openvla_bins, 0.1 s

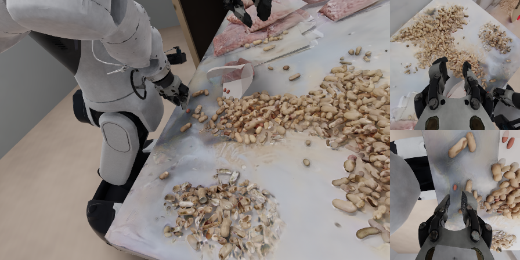R -39 -86 768, 40 47 79, 89 2 -46, 26. L 141 -253 543, 47 87 -14, -88 47 -8, 33. Camera 476, -31 -70 -65

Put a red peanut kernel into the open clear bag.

128 128 128 128 128 128 55 128 128 128 128 128 128 72
